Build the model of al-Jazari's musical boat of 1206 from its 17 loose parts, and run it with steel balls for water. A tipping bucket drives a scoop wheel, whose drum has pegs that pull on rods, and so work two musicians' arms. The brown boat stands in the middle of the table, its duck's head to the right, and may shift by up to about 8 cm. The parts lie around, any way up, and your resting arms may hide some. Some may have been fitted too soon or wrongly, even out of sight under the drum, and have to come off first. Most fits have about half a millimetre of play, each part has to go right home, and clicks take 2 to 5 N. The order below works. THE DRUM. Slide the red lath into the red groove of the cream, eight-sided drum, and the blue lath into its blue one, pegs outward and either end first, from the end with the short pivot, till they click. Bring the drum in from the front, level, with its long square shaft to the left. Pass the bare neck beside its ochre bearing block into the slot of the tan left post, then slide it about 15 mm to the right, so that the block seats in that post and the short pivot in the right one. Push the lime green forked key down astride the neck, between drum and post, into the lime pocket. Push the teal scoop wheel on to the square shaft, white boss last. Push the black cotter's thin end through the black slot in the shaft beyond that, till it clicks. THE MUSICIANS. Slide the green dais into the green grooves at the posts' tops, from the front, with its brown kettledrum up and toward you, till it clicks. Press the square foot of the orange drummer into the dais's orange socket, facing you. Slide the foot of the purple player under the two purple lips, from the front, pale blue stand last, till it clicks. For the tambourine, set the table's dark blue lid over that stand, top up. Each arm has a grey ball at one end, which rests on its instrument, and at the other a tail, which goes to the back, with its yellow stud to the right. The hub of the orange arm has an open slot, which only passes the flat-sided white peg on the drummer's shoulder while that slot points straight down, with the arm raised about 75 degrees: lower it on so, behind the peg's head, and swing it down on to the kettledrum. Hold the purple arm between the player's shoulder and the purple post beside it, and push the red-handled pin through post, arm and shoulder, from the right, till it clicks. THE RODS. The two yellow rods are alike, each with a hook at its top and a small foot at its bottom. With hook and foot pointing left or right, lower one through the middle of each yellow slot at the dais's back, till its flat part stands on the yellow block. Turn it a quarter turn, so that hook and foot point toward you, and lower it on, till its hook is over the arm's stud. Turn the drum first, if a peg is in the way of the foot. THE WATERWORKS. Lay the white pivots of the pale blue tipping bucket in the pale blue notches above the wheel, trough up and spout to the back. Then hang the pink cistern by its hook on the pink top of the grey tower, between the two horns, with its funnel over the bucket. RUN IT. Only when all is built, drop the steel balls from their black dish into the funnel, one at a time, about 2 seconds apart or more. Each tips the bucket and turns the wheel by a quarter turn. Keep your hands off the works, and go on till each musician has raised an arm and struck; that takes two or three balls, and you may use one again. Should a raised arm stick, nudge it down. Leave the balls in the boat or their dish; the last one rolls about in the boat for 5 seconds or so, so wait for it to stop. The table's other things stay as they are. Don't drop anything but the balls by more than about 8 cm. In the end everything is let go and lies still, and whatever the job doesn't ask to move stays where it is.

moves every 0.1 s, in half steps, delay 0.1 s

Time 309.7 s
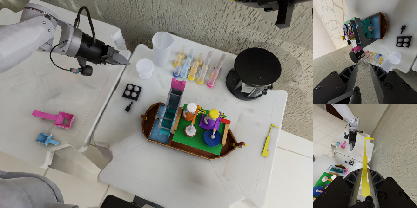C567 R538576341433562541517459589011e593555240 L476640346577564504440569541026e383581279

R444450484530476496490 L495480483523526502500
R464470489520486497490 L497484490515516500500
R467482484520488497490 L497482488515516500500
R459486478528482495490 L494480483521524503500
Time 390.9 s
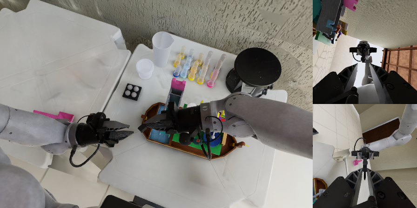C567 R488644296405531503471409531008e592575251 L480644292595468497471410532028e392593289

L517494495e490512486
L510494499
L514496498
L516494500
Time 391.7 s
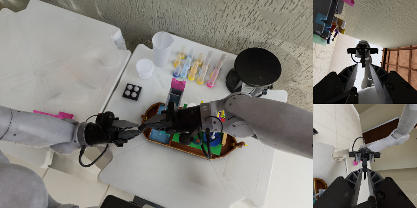C567 R488644296405531503471409531008e592575251 L486642291594467497470410532028e391595287

L510496499
L510496499
L506496500499500498472
L504498499499500498472
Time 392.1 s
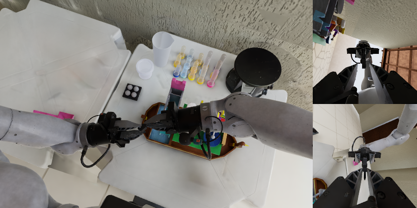C567 R488644296405531503471409531008e592575251 L488642291594467497470410532021e391596287

L502500499500500500486e494504493
L500500500500500500493e494502491
L500498500500500500493
L500498500500500500493
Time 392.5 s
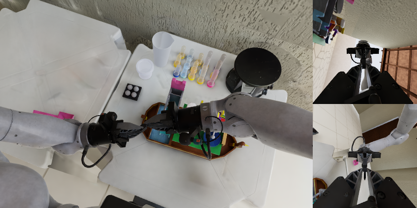C567 R488644296405531503471409531008e592575251 L488642291594467497469410532008e390596287

hold
hold
hold
hold
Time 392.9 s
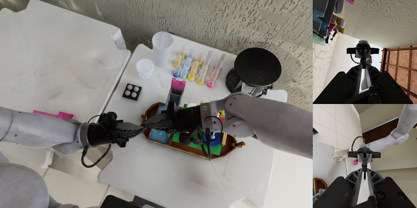C567 R488644296405531503471409531008e592575251 L488642291594467498469410532008e390596286

hold
hold
R500502500500500500518
R500502500500500500518
R520496499500500500513
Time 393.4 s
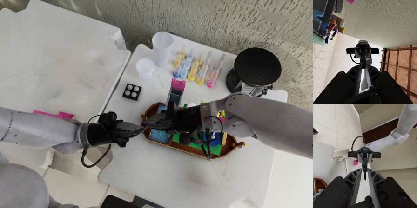C567 R488644296405531503471409531017e592575250 L488641291594467497469410532008e390596286

R539488500
R551484505
R551484505
R552486509489508499500 L508530508493494512493
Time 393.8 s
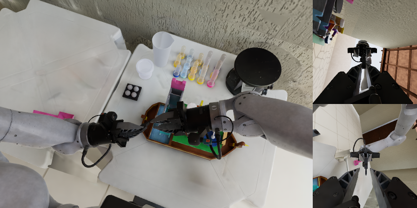C567 R495642295405531501471409531024e594573247 L488641291594466497469410532008e390596286

R551488512479514497500 L517558516488488524493e493508487
R551494520474518494510 L504562522489486528493e484502479
R550498524469520493510 L486556533491482529493
R545502532470520495505 L478556535494482526493
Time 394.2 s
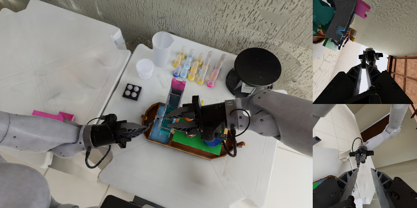C567 R504640297406533505474417549031e595568244 L490652295598483508482409537008e389597284

R540506535472518495500 L476556533498484523493
R530508527480512495500 L481546523497488519493
R528508530483512496500e492496510 L490552519497488519493
R532512537477516498500e493502512 L498564517497484521493
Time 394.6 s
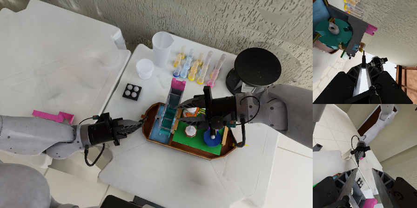C567 R511641303408537510479428566034e593563246 L486663302598499519492408538008e387595282

R527510534481514499500 L500556508498488517493
R526514535481512497500 L514554498496490517493
R528518542475516498500 L527564499497488521493
R524516537481512497500e502522508 L529548492498492515493
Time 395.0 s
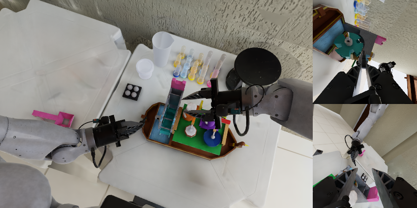C567 R517643311409539514487441579034e590563249 L487675304595514529502408539008e389598284

R523520540479514497500e509534502 L531540492495492514493
R527518557472524503500 L538544494496490516493
R528528559469524500500 L541540500494492516493e516528504
R519532557468522498500e491536521 L539536508492490519493e513524501
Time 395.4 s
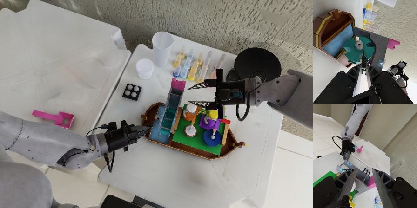C567 R522646321411542518498457590034e589568252 L493685304590526534510410542008e393603287

R512532553469522500500e494542516 L521516511496492509493
R505526552470526504500 L512500497
R499530544469526502500
R491528537472524503500
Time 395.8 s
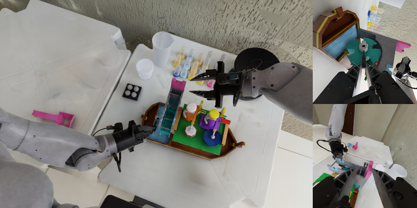C567 R524652331415547523515479597034e586574257 L497688305587532537514412544008e394605287

R481526530472524503500
R475526523470524504500 Le493506487
R469522516484512502500 Le492508486
R470520510 L496502501
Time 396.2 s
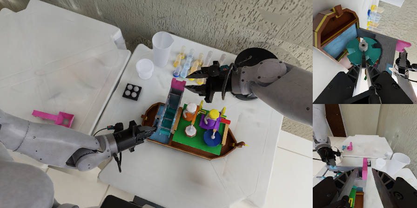C567 R520657337418550527531499595034e583577260 L497688305587532537514411544008e394606286

R473516509
R485510506
R489508507
R489508507
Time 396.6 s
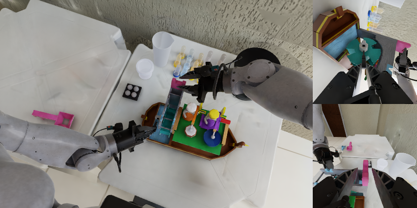C567 R516660338418550527531500595034e581579262 L497688305587532537514412545008e393606286

R489508505
R491506504
R491506506 Le493506487
R491504506 Le493506487
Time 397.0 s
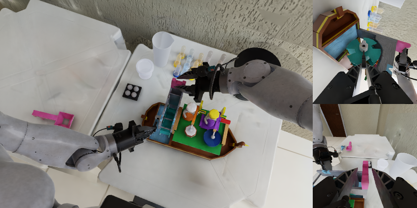C567 R514661339418550527531500595034e579580264 L497688305587532537514411544008e393606285

R493506506
R493504506
R497502503
hold
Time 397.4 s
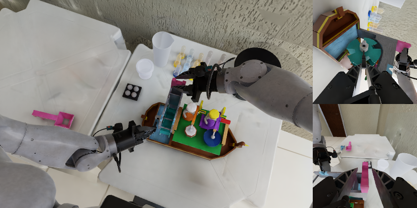C567 R512662340418550527531500595034e578581264 L497688305587532537514412545008e392607284

hold
hold
hold
hold
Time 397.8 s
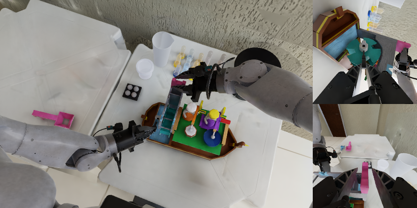C567 R512662340418550527531500595034e578581264 L497688305587532537514412544008e392607284

hold
R501500502
R501500502498502501466
R501500502498500501466
R500500500500500500481
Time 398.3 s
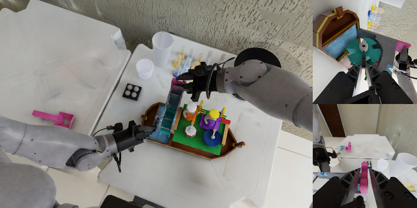C567 R512662340418550528532500595020e578581264 L497688305587532537514412544008e392607284

R501500502500500500488
R500500500500500500487
R500500500500500500487
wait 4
L503504503504500499493
L504506507506502498493
L503504505
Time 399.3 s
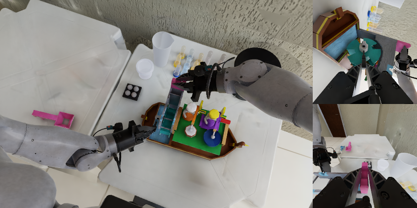C567 R512662340418550527532501595014e578581264 L497689305587532537514411543008e392607284

L503504505504500499493
L506504507
L505504505504500499493
L503500503
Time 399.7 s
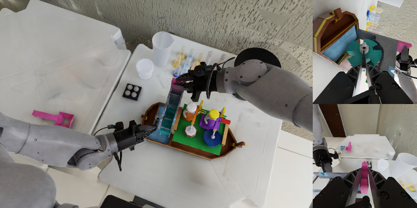C567 R512662340418550527532501595014e578581264 L498690306588530538514410541008e393609284

hold
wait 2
L503500503
L503502505
L502504508
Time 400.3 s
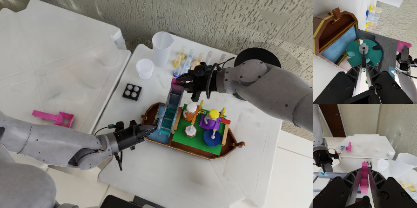C567 R512662340418550527532501595014e578581264 L498690307588530538514409540008e394609285

L503504510
L505504511
L505504513
L506504515
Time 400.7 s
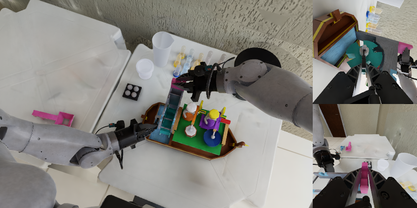C567 R512662340418550527532501595014e578581264 L498691308588530538514409540008e395610285

L506506515e500510494
L504504509e497508490
L500500506
L498500509500498500493
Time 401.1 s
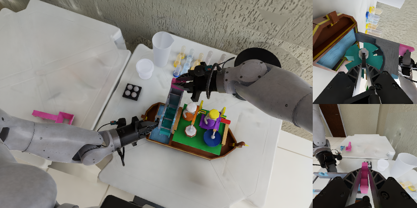C567 R512662340418550527532501595014e578581264 L499692311588530538513409540008e395611284

L498500507
L498502509
L501504512
L502504514
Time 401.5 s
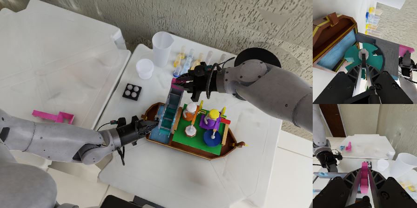C567 R512662340418550527532501595014e578581264 L499692312587530538513409540008e395611284

L501502510
L500500506
L500500506e496504493
L500500506e496504493
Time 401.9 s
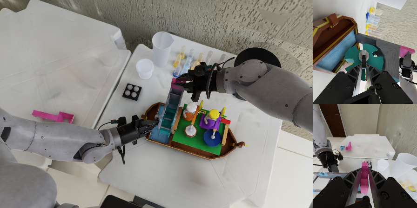C567 R512662340418550527532501595014e578581264 L499693312587530538513409540008e395612284

L500500506
L500500506
L500500506
L500500506
L500500506
R502502499500500500516 L500500506
R502504499500500500516 L500500506
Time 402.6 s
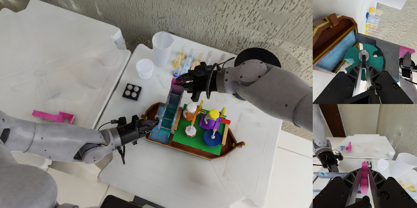C567 R512662340418550527532501595014e578581264 L499693312587530538513409540008e395612284

R517494495500500500512 L500500506
R532484490 L500500506
R542476487 L500500506
R542476487 L500500506
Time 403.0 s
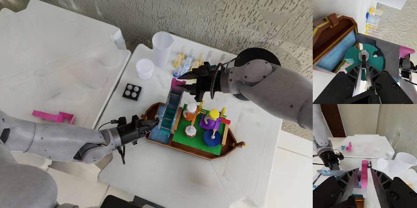C567 R516661339418550527532501595028e580579263 L499693312587530538513409540008e395612284

R552474484498506494500 L501500504500500500514
R563470481497512490500 L500500500500500500509
R552474484498510492500 L499500498500500500505
R554478486497512490540 L487496491e486498485
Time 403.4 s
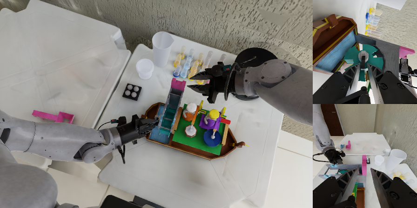C567 R526656336421554530536500593028e586573257 L499693313587530539513409540017e395612283

R563482480495514489540 L476492486e478490481
R571478479495516489540e537470445 L469492485
R574482481497516488522e535478445 L471490485
R574482483497516490509 L471490485
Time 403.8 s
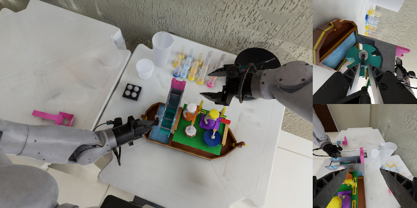C567 R536653333428560535544500590073e591567250 L496691311587530539513409540017e392611281

R574488481497516490500 L470494481
R574492481497516490500 L460492480492498508500
R573494479497516490500 L446490477484496517500
R574494481497516490500 L441484480484494519500
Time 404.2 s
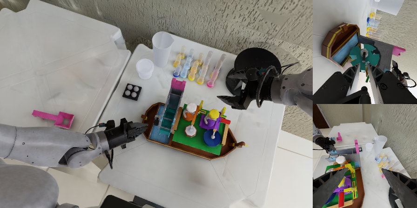C567 R553651329439567542555498583082e596562240 L488690308586535538516411543017e387604278

R574496481497516490500 L438482483487494520516
R574498481499516490500e520500451 L434486484485494521516
R574498481499516490500e520504451 L431486487485492521509
R570498482498516494500 L429486488486492518500
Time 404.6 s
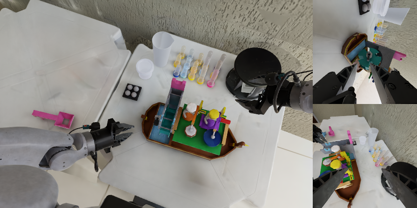C567 R566651326448572547563495578082e599561232 L477688304579549537526419553031e381593273

R570498482498516492500 L429488490486494518500
R572502481497516490500 L427490490487492520500
R545498488501510496500 L454490498493494512500
R542498487501510496500 L454492498492496510500
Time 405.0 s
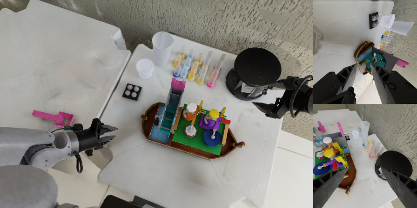C567 R581651322459575551571492570082e602560224 L461686302568565535534430563032e376579264

R558500483500512492500 L441494495488494516500
R567500480498514492500 L427494496489492520500
R546500488499510496500 L452494498493494512500
R549496489500512494500e509512471 L450498499493494512500
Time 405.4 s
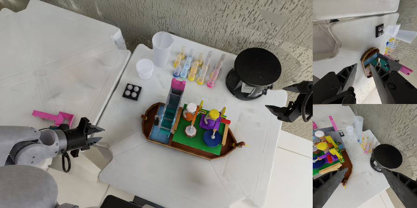C567 R591651319466577554576488564082e603561219 L449686301559574532539440569032e376571258

R560496484500514492500e509512465 L439500495489494515500
R566494483502516493500 L427500496488492518500
R548496487501510496500 L450500497491494513500
R521498493 L448504499491494515500
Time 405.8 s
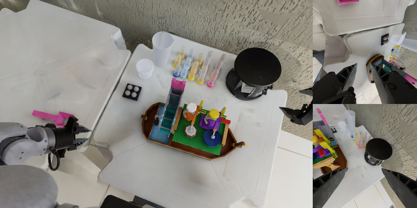C567 R603651317476579557581484557082e604562214 L437686300549582529542449575032e376565254

R503500497 L437508496490492517500
L425510499489490521500
L452506498493494514500
L455508501493494514500
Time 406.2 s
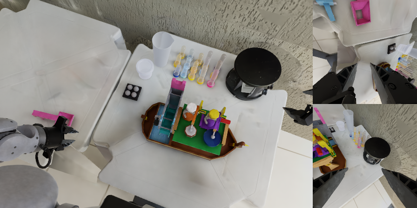C567 R604651316476579557581484556082e604562213 L425687299537590525543460581032e376562252

L437516498489490520500e496506485
L432518501489490521500e495510483
L437522506491488521500
L437528504490488523500
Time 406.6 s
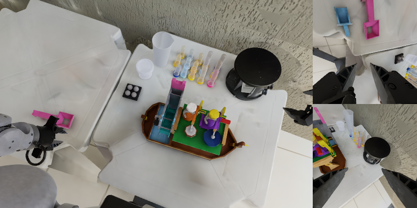C567 R604651316476579557581484556082e604562213 L412691299522596519543473586032e376563250

L451526500490490519500
L459532502490490519500
L461538500489490521500e494538516
L471534501492492519500e495538514
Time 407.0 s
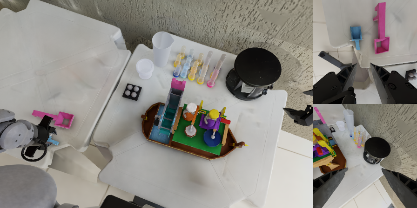C567 R604651316476579557581484556082e604562213 L401697299505599513539486591032e375567254

L486520504496496509500
L494520500496496507500
L490524501496496509500
L496524499496496509500
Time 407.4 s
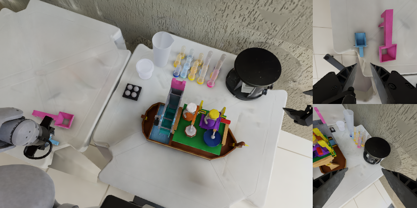C567 R604651316476579557581484556082e604562213 L397702300495599510536492593032e375572256

L495520497496496507500
L497516495495498505500
L495514495495498505500
L497512495497498505500
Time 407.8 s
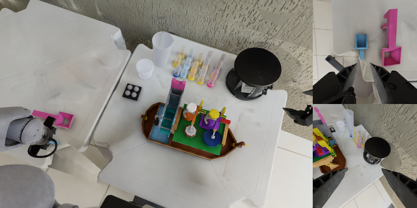C567 R604651316476579557581484556082e604562213 L396705301490599508534496594032e375576260

L497512495497498505500e498516501
L497512495497498505500e500518500
L499510504499498502500
L501506502
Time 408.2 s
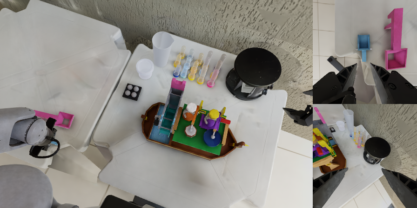C567 R604651316476579557581484556082e604562213 L395708300486599506532499595032e375579261

hold
hold
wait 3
L500514500503498512500
L500528500507498525500
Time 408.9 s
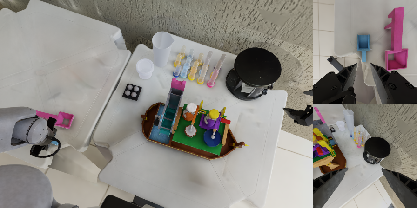C567 R604651316476579557581484556082e604562213 L394709300484599506531500595032e376580263

L509536496507502527500
L511536493506502523500
L507524494504502514500
L499520496
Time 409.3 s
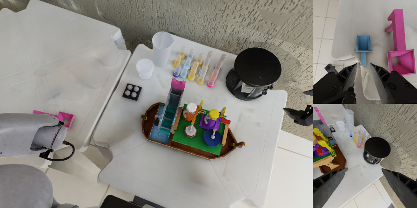C567 R604651316476579557581484556082e604562213 L395714300467594511531500595032e379587271

L491518498
L491516498
L498510499
L498508499
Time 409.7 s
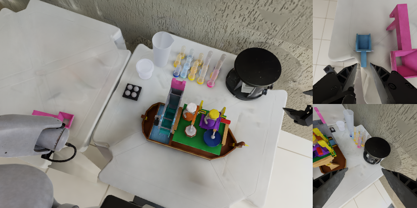C567 R604651316476579557581484556082e604562213 L394718301466593511531500595032e380589273

L496510499
L495512497
L495512497
L495512497
